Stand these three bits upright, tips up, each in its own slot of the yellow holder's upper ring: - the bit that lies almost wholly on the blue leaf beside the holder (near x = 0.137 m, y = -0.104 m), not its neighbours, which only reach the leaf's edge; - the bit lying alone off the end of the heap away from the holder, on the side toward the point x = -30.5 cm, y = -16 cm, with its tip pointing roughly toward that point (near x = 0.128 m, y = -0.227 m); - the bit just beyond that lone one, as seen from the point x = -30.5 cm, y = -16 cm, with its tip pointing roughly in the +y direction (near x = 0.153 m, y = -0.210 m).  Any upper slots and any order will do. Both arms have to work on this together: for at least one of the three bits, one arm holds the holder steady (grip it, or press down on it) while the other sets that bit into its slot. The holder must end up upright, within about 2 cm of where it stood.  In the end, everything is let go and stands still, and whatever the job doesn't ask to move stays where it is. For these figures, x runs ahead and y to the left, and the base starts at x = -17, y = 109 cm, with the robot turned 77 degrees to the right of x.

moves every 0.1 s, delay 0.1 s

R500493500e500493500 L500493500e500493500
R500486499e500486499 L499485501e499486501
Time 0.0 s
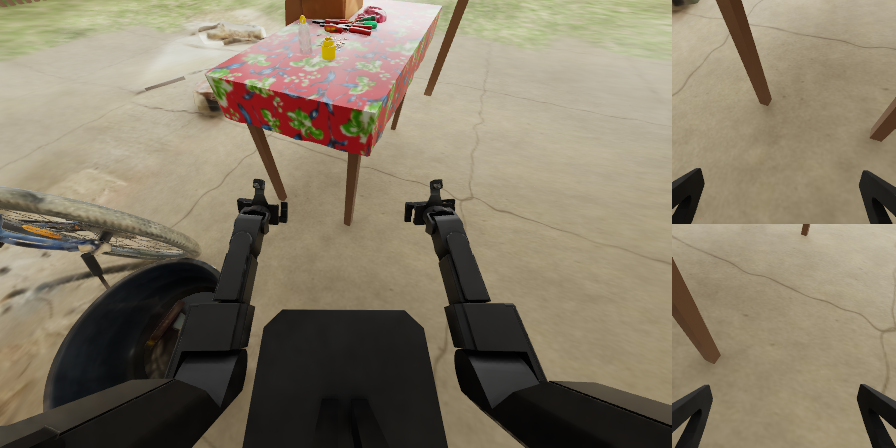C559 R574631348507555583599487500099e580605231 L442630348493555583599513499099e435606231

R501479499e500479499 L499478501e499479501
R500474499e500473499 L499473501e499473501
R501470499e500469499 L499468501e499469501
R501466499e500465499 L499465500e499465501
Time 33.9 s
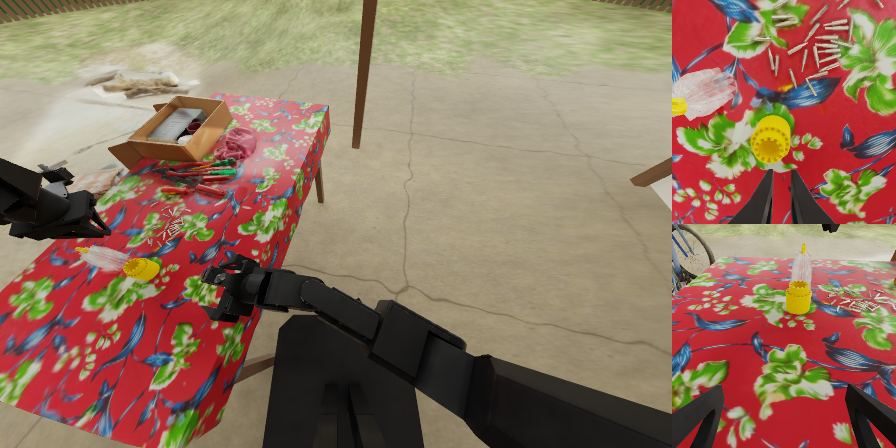C559 R430607273404527511511499599083e550606246 L372601303497600502580501561011e368528230

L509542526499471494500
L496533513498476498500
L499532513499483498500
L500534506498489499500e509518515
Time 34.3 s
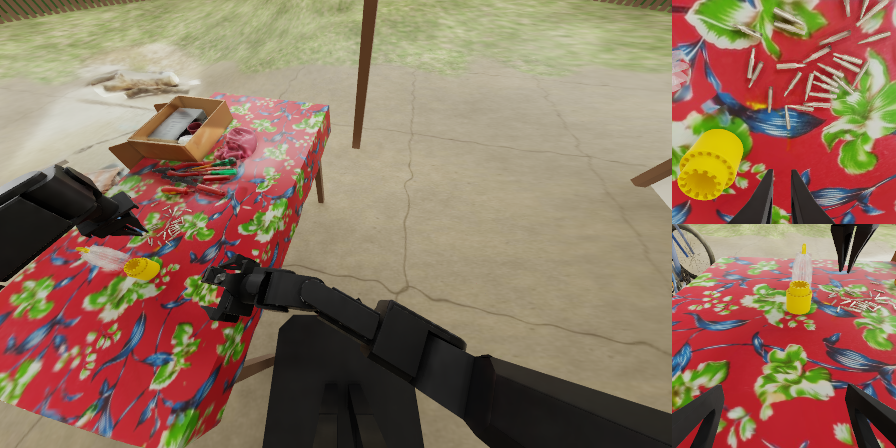C559 R430607273404527511511499599083e550606246 L373613308500600500559500580011e371546237

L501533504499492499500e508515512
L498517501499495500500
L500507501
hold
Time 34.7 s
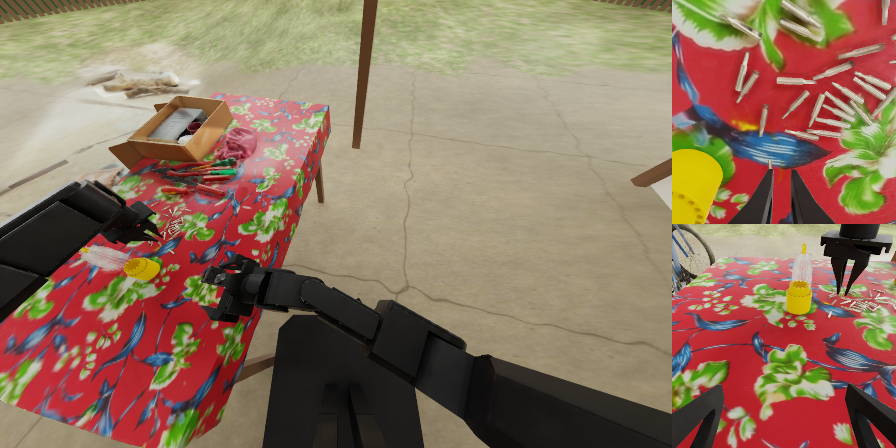C559 R430607273404527511511499599083e550606246 L373621309500600500554500584011e373551240

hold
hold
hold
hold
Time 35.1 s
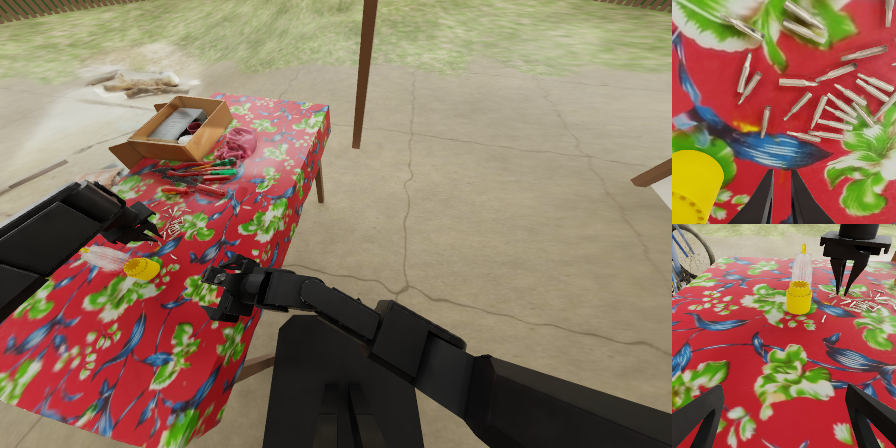C559 R430607273404527511511499599083e550606246 L373621309500600499553501585011e373551240

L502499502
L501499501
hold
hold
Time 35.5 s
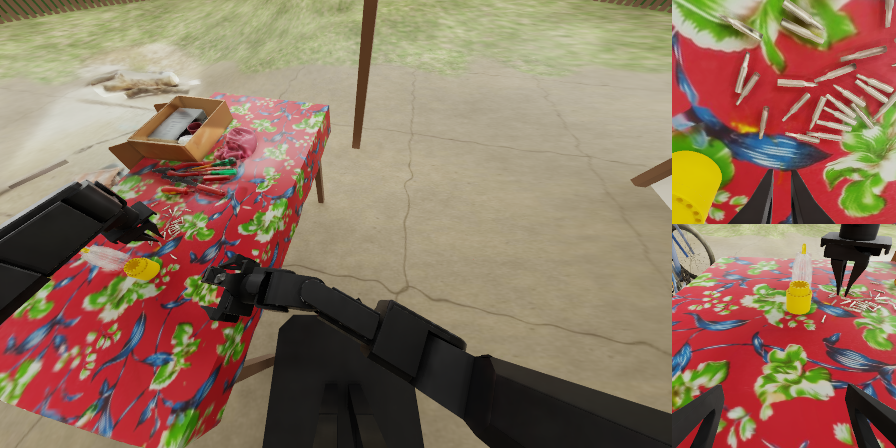C559 R430607273404527511511499599083e550606246 L373621309500600499553500585011e373551240

L506499492
L511499486
L514499482500501500500
L510500486
L507497490
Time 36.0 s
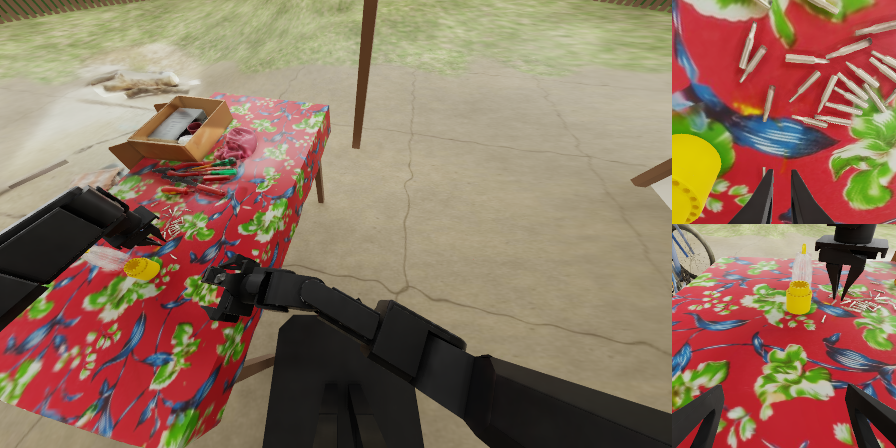C559 R430607273404527511511499599083e550606246 L377622305501600500551499586011e373552237

L505496490500500501500
L506498487
L505498488
L504497490
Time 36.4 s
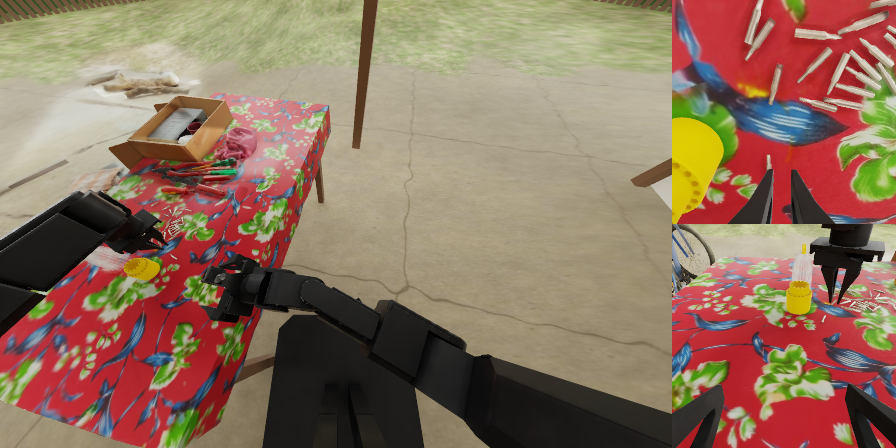C559 R430607273404527511511499599083e550606246 L379622303501600500550499586011e373553235

L504497490
L504496489
L502496491
L500496494
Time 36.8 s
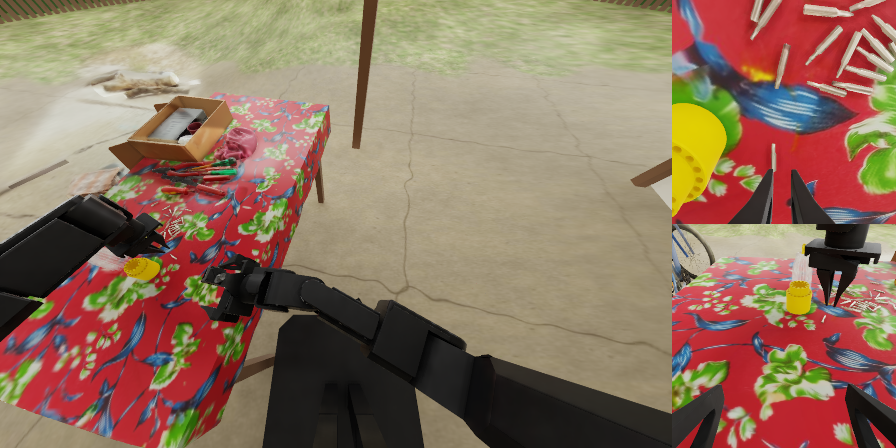C559 R430607273404527511511499599083e550606246 L381622301501600500551499586011e373553233

L499496495
L499496496
L499496495
L499497495
L499497497
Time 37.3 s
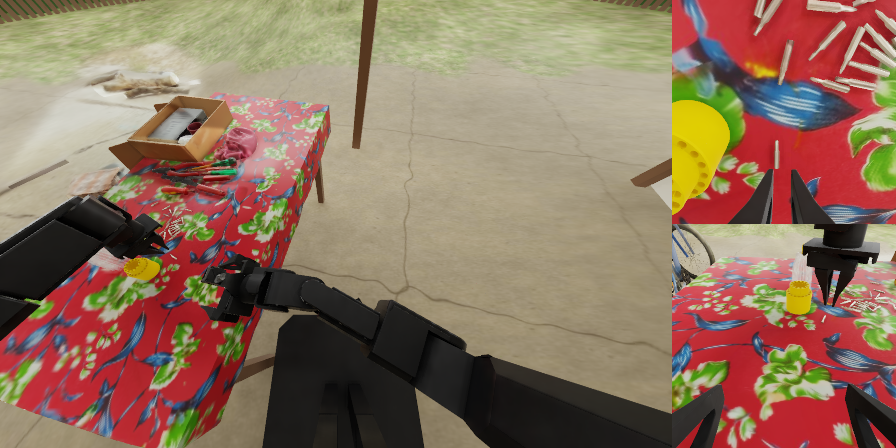C559 R430607273404527511511499599083e550606246 L380622300501600500551500586011e373552233

L500498499
hold
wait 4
L500504499
L501509499
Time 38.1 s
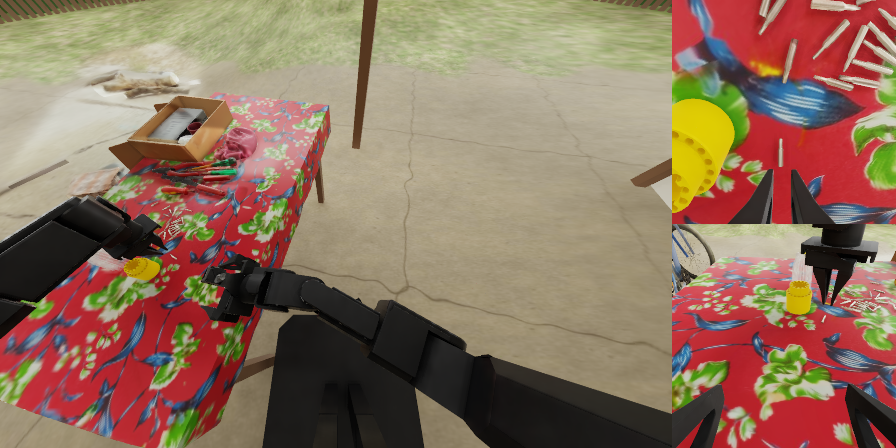C559 R430607273404527511511499599083e550606246 L380622299500600500551500586011e373552232

L502510499
L503510500
L502512499
L500513498
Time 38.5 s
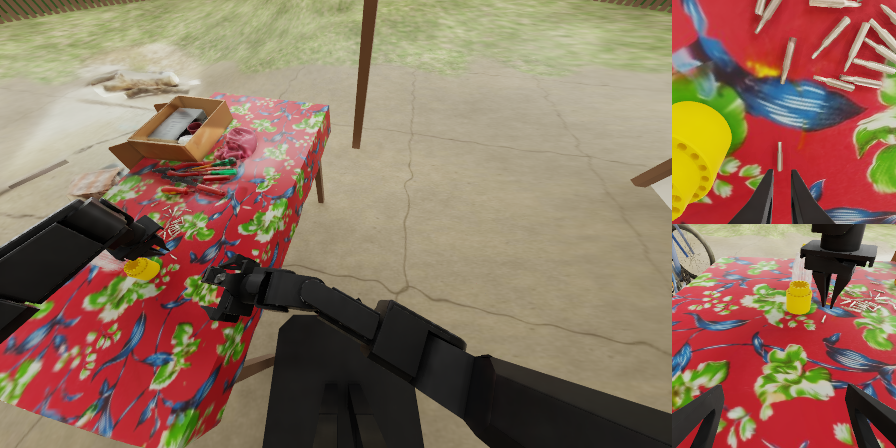C559 R430607273404527511511499599083e550606246 L381624299500600501552499585011e373553232

L500511498
L500509499
L499508499
L500509499
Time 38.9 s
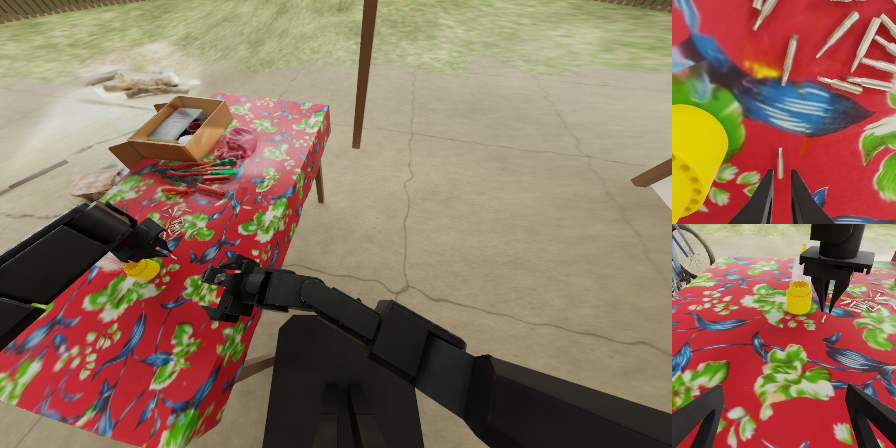C559 R430607273404527511511499599083e550606246 L381625299500600501552499585011e374554232

L499509499
L499508499
L499506499
L499505499
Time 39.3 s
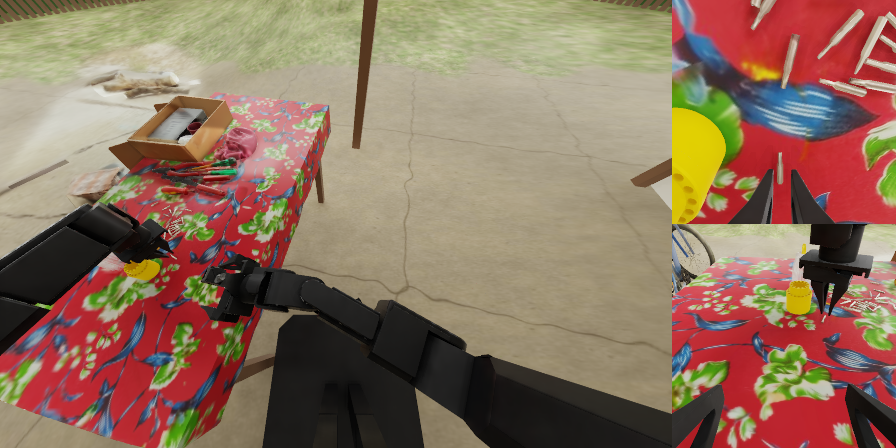C559 R430607273404527511511499599083e550606246 L381626299500600500552499585011e374555232

L499505499
L499505499
L500504500
L500501500
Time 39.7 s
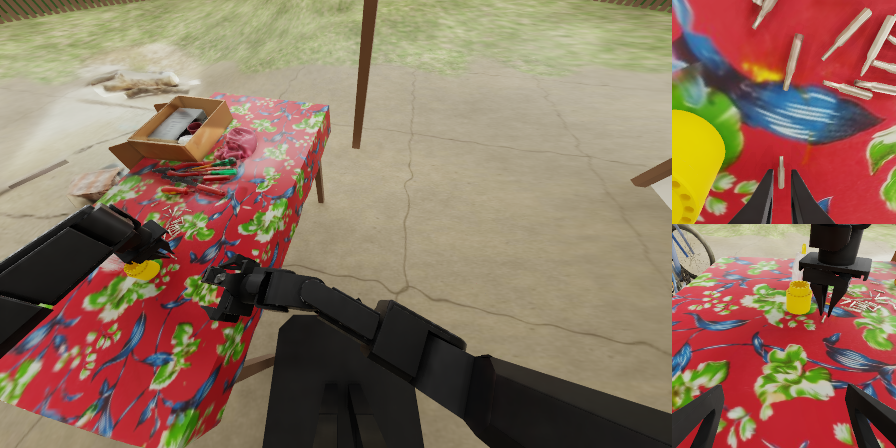C559 R430607273404527511511499599083e550606246 L381628299500600500552500586011e374556232

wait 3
L501500500
L501501500
L501502500
L501503499
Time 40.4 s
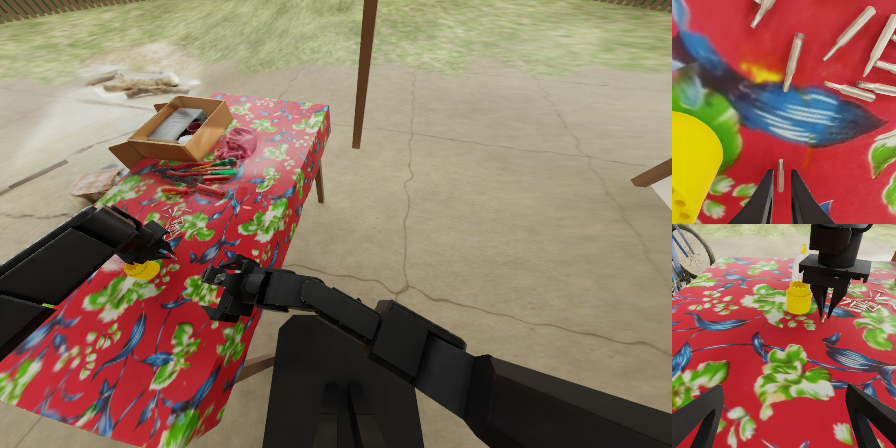C559 R430607273404527511511499599083e550606246 L381628299500600500551500586011e375556232

L500502499
L500502499
L499502499
L500503499
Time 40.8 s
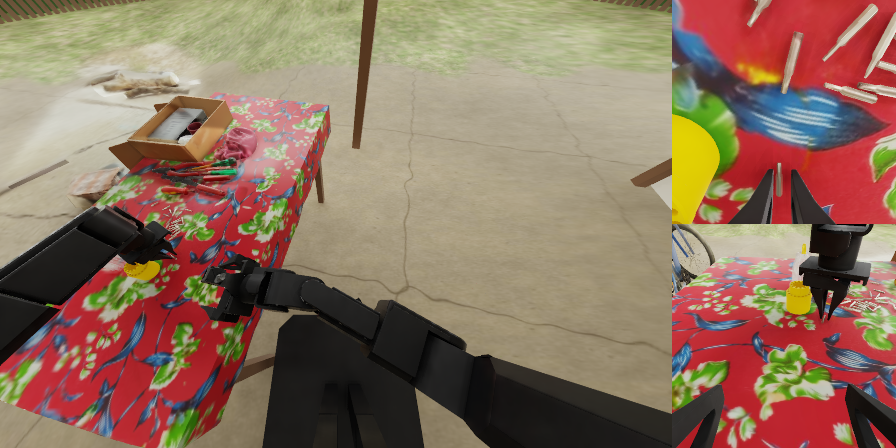C559 R430607273404527511511499599083e550606246 L381629299500600500551500586011e375557232

L500502499
L500502499
L500502499
L500502499
L500502499
L500502499
L500502499
L500502499
L500502499
L500502499
L500502499
L500502499
L500502499
L500502499
L500502499
L500501499500499500489
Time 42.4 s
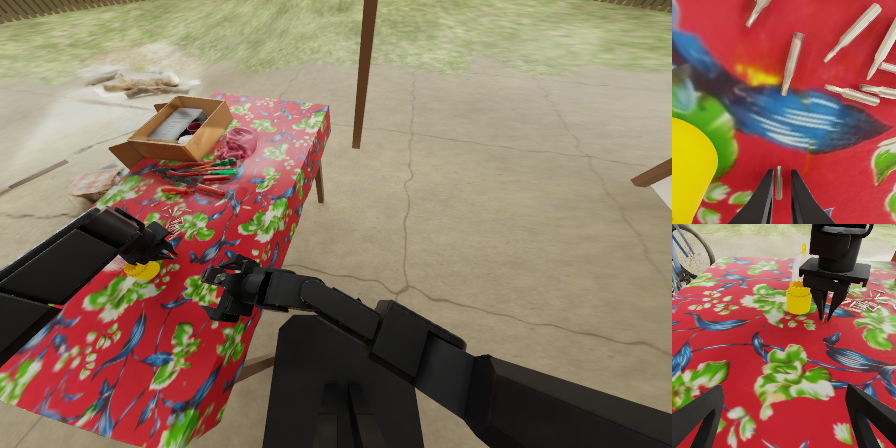C559 R430607273404527511511499599083e550606246 L381630299500600500551500586011e375557232

L500500499500499500489
L502500499
L501500498
L502500498
L501500498
L501500498
L501500498
hold
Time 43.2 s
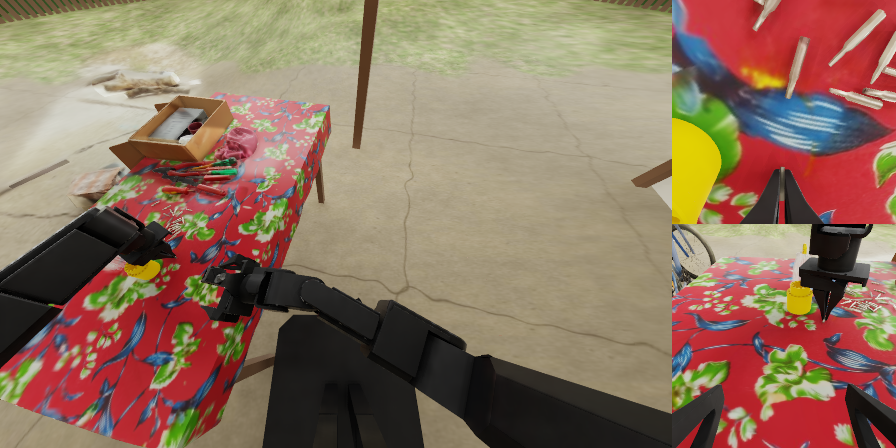C559 R430607273404527511511499599083e550606246 L381630299500600501550499586003e375556232

L501500498
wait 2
L501485499
L501471499
L498452501501506501497
L494439505502511502497
L492440501505518505497
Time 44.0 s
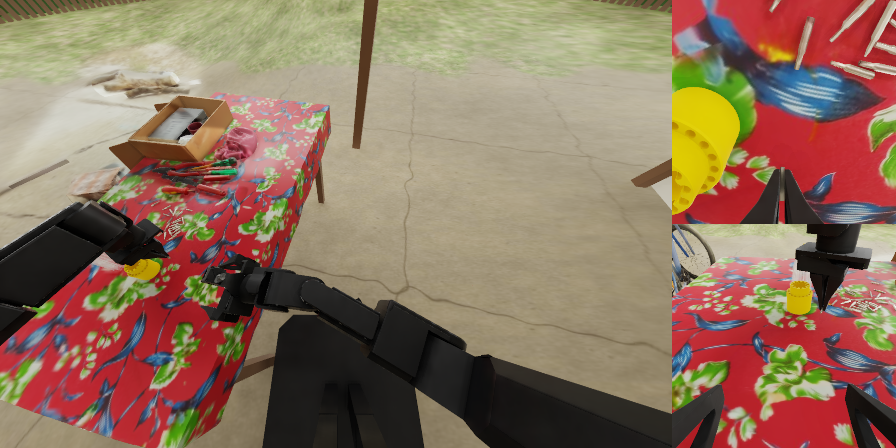C559 R430607273404527511511499599083e550606246 L380618296502600497554501584003e371548229

L494446496508525507497
L494453488510527509497
L493459489511525509497
L497470495507517507497
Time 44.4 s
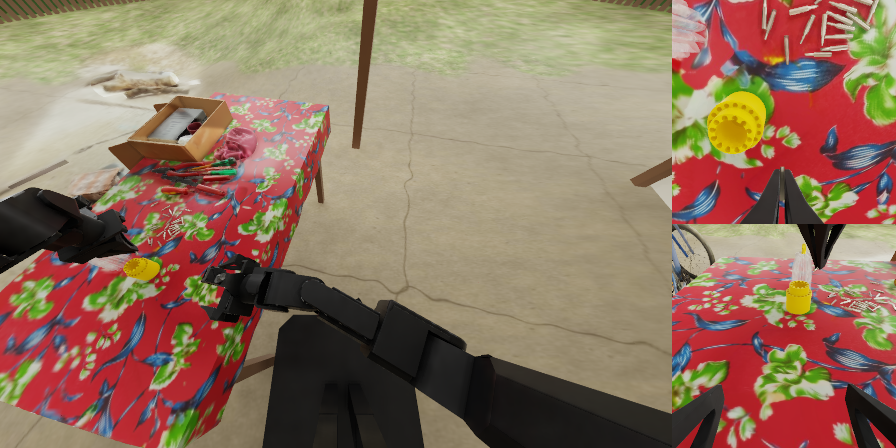C559 R430607273404527511511499599083e550606246 L377603292493599511580499561003e367531219

L499477497513514507497e504502463
L498477500522518510497e512524441
L502490486524515507497
L501494487526513508497
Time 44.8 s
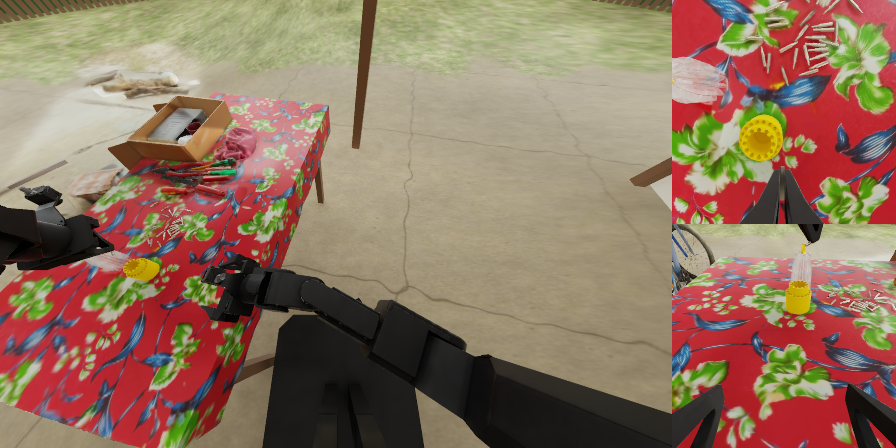C559 R430607273404527511511499599083e550606246 L374597289485592537592499540003e371532200

L499491492527511509497
L498493493527510509497
L498498494528508508497
L494503493528505507497
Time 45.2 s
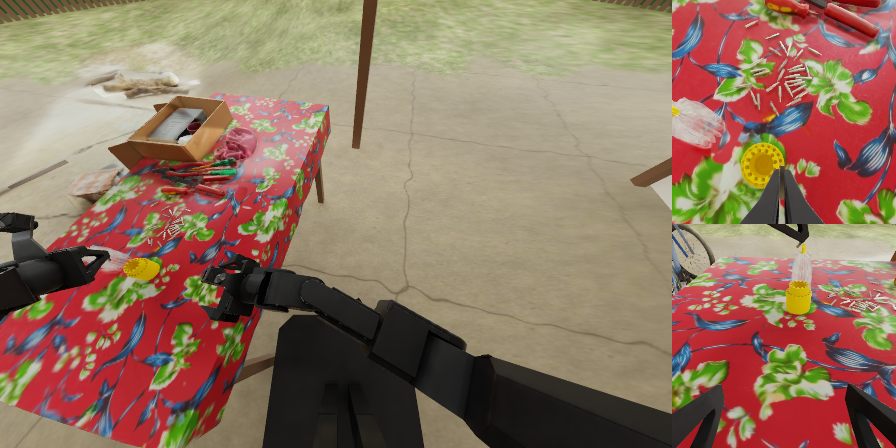C559 R430607273404527511511499599083e550606246 L376595287485565575598499521003e383544178

L489511493527502506497e533535474
L490518493527500505497e532539484
L491519497527499502497
L493517501525500503497
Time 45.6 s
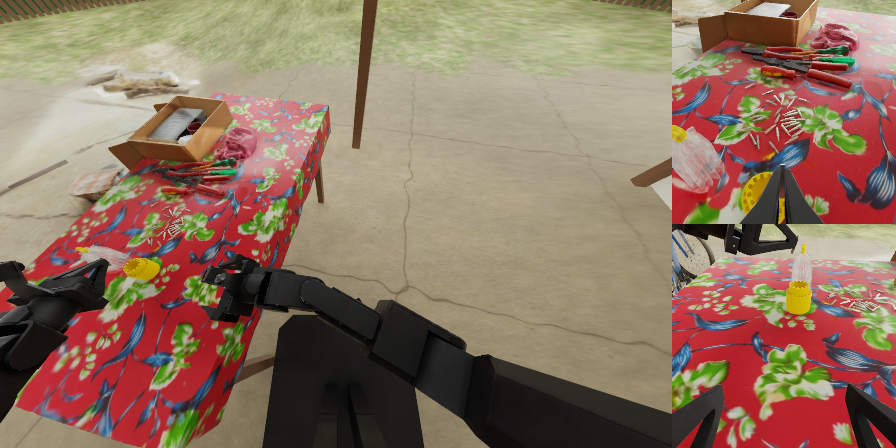C559 R430607273404527511511499599083e550606246 L375599284485526595599499516003e394555169

L492517502517499503497
L493521503510499501497
L496517505506500501497
L495517507
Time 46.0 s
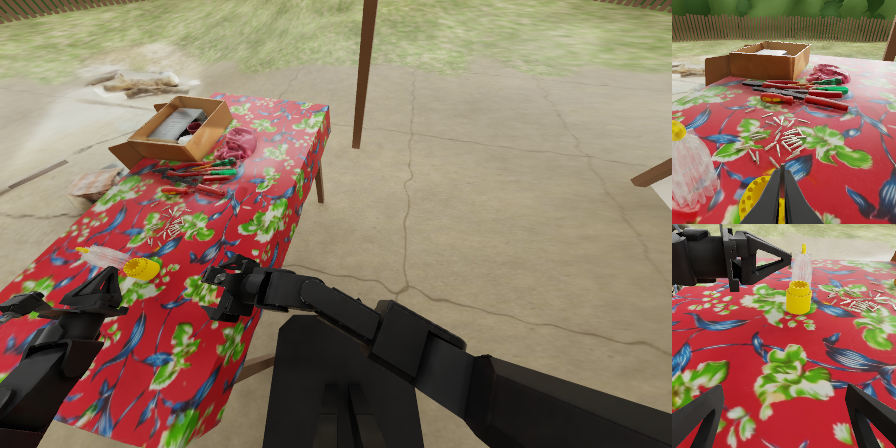C559 R430607273404527511511499599083e550606246 L373606282484508598599500516003e399563170

L498509507
L499502508
L500498509
L500497509
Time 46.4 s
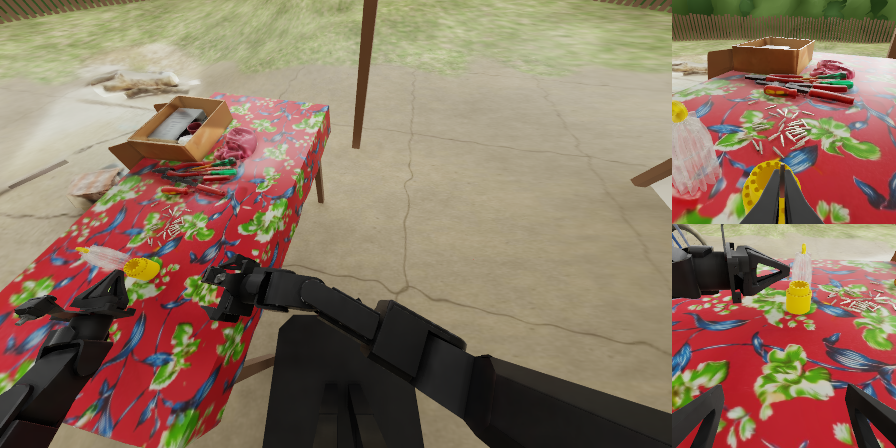C559 R430607273404527511511499599083e550606246 L372608283484508598599500516003e399565171

L500497506
L500499502
hold
L500499502
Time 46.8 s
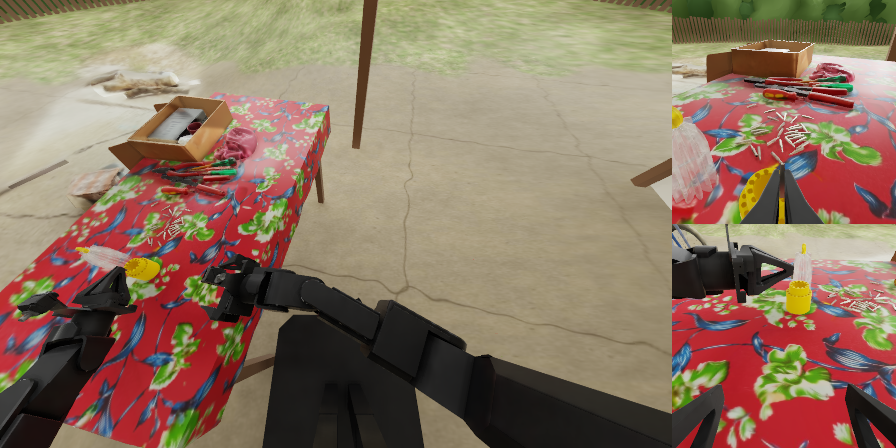C559 R430607273404527511511499599083e550606246 L372608284484507598599500516003e399566172

L500498502
L500498501
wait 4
L500501502
L500504504
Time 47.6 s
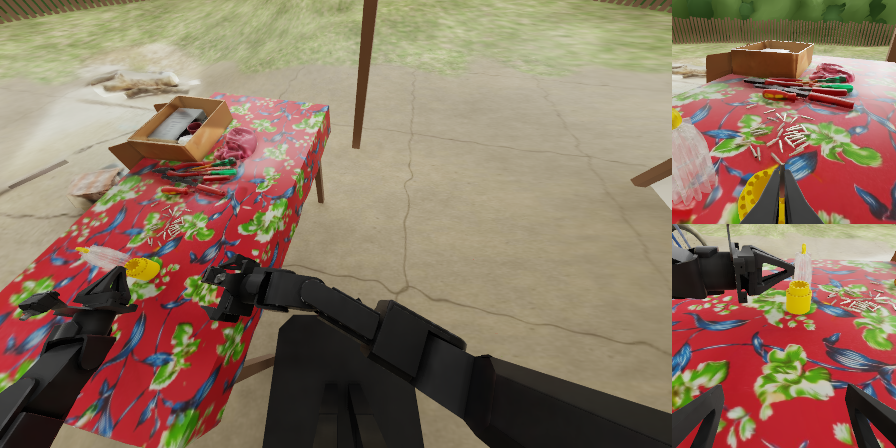C559 R430607273404527511511499599083e550606246 L373609284484507598599500516003e399567173

L500504504
L499504503
L499505502
L498505502
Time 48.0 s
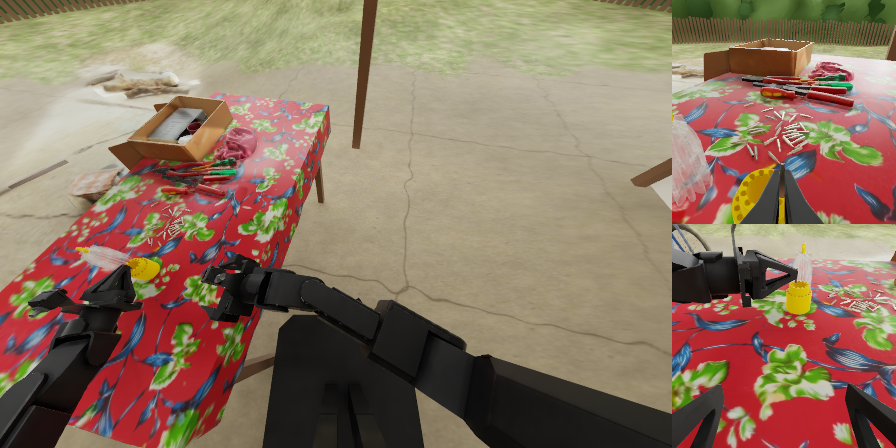C559 R430607273404527511511499599083e550606246 L373611286484507598599500516003e399568174

L499503501
hold
hold
hold
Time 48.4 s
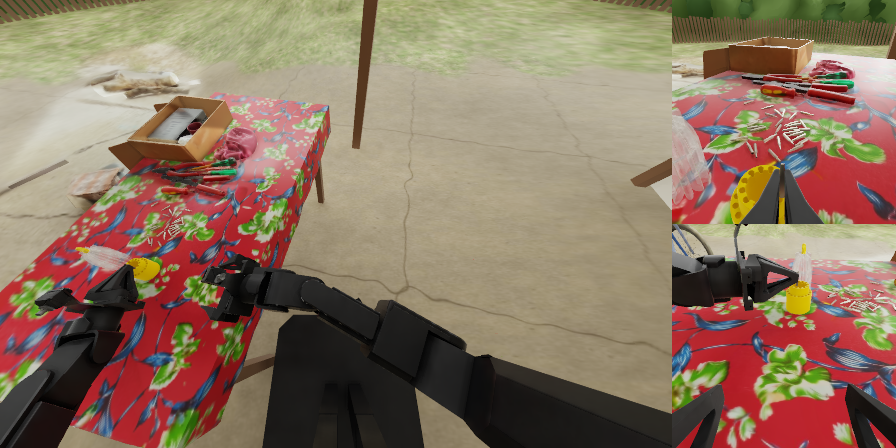C559 R430607273404527511511499599083e550606246 L373611286484507598599500516003e399568174

hold
L499499500
L499500499
hold
L499500500
L500501500
hold
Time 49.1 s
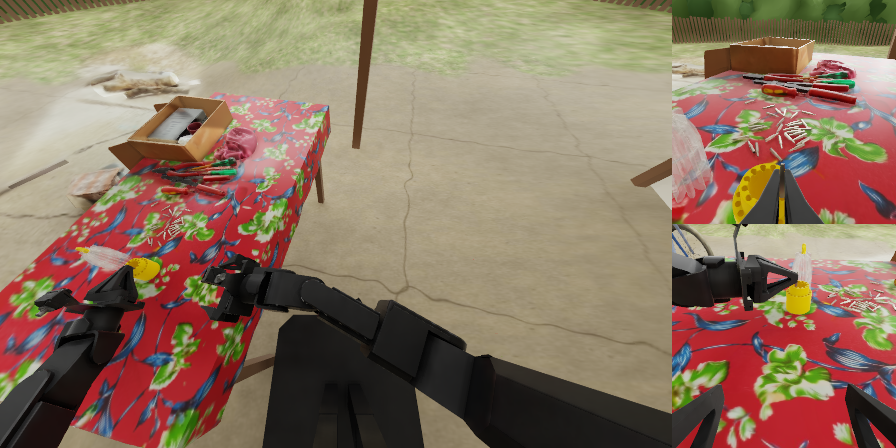C559 R430607273404527511511499599083e550606246 L372612286484507598599500516003e399569175

L500501500
L499501500
hold
L500501499
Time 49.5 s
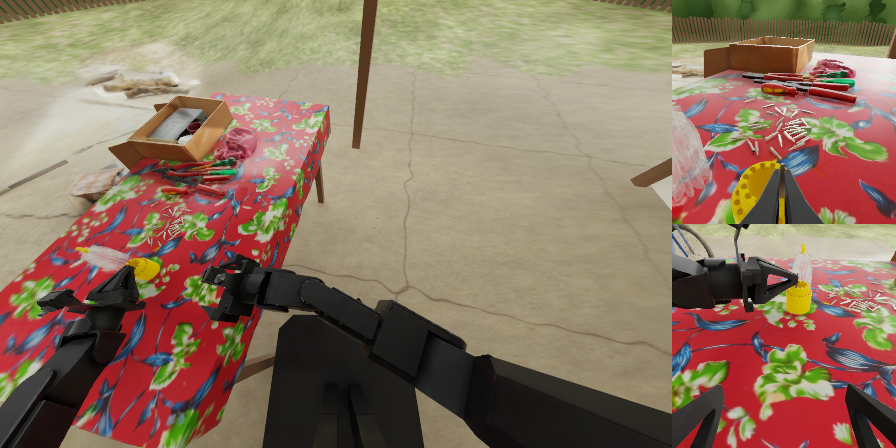C559 R430607273404527511511499599083e550606246 L372613286484507598599500516003e399569175

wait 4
L500500500
L500501500
hold
hold
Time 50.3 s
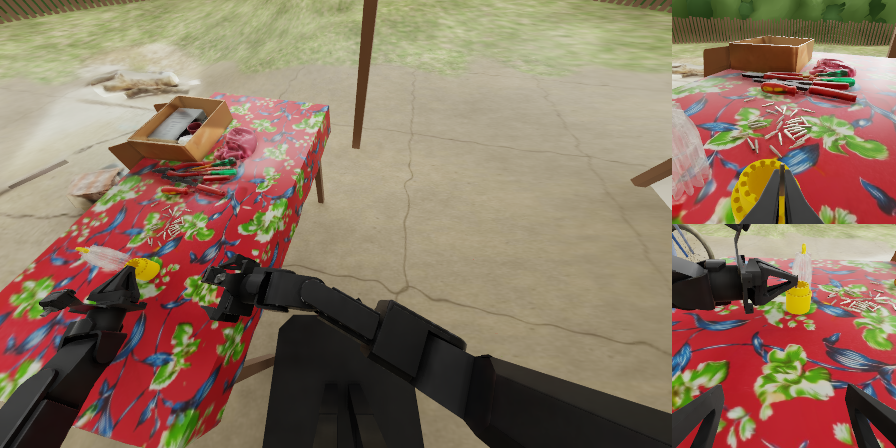C559 R430607273404527511511499599083e550606246 L372613286484507598599500516003e399569175

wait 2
L500499500500500500514
L500499500500500500505
L500498500501500500507
L500498500
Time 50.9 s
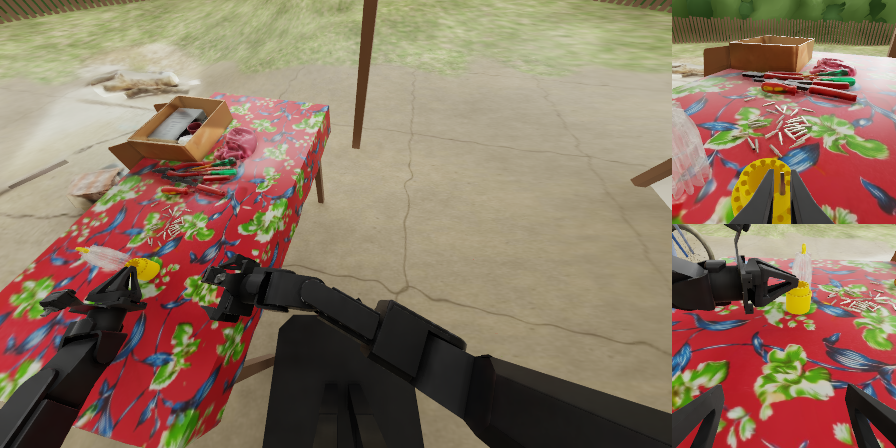C559 R430607273404527511511499599083e550606246 L372613286484506599599500516009e399569175

L501497493
L502496486
L503485484
L502474484
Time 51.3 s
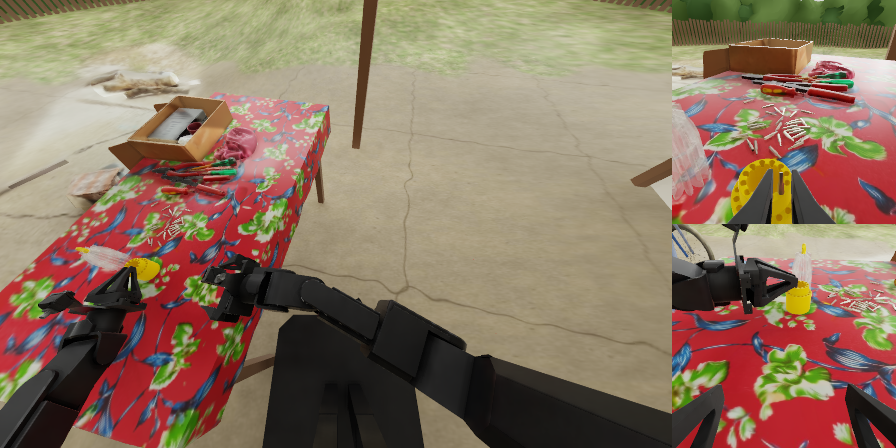C559 R430607273404527511511499599083e550606246 L373613283484507598599500516011e398567174

L502463505494503500500
L501459524487506499500
L502454543484512501500
L502454551482514502500
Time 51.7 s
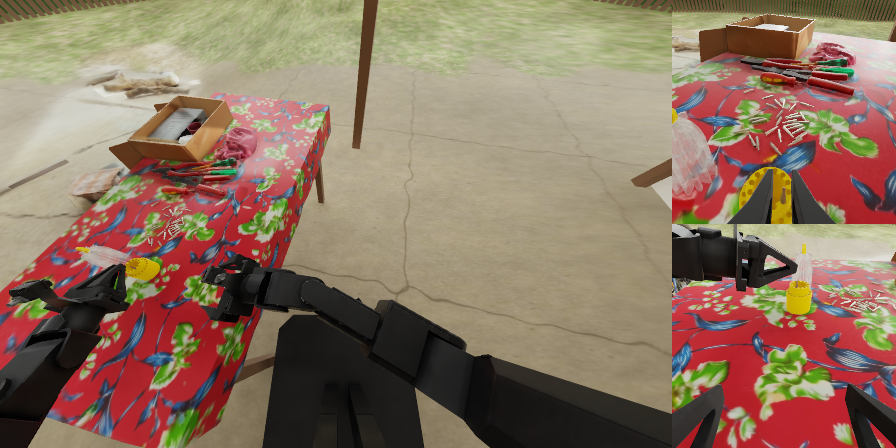C559 R430607273404527511511499599083e550606246 L372603290490528596599498511011e391558176

L503467553480517504500
L502476554481520506500e453457562
L499486555480522506500e457453576
L491494552478520506500
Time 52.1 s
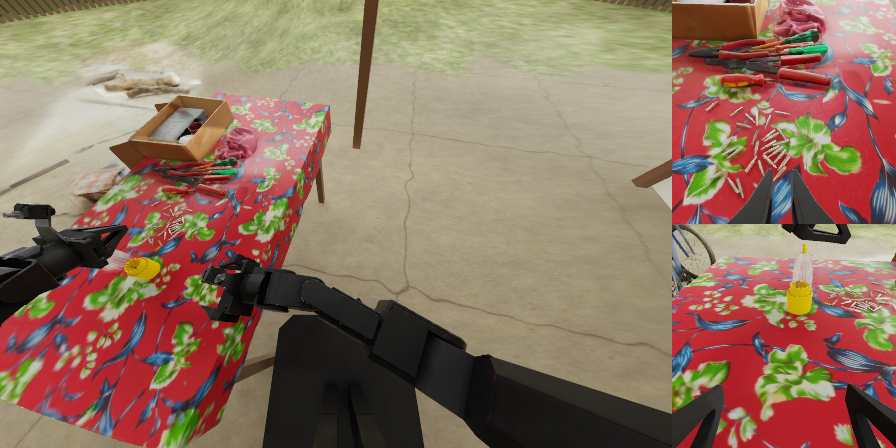C559 R430607273404527511511499599083e550606246 L375595310514555582598501482011e374541199

L488499544478520509500
L486499533483518510500
L486499521489510506500
L491505519492514506500e506533529
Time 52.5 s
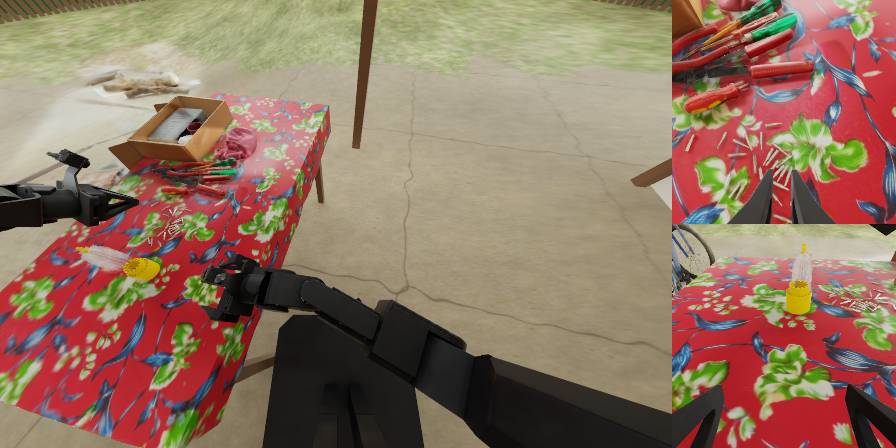C559 R430607273404527511511499599083e550606247 L372593325526576560590505456011e367530227

L497508517490522507500
L496501523494522506500
L492499517496523509500
L494501511496524508500
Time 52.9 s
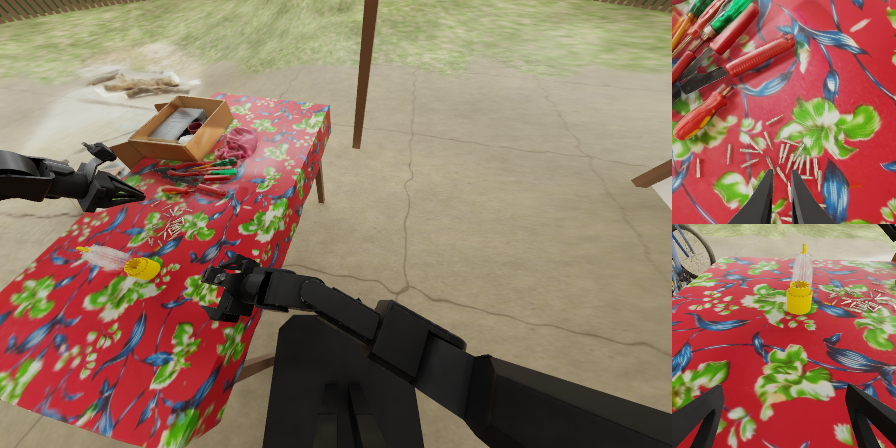C559 R430607273404527511511499599083e550606246 L371597328530588536563510423011e370539243

L501501513496525507500
L509497516497525505500
L509496514496529508500e506452540
L505500507494532513500e508452536
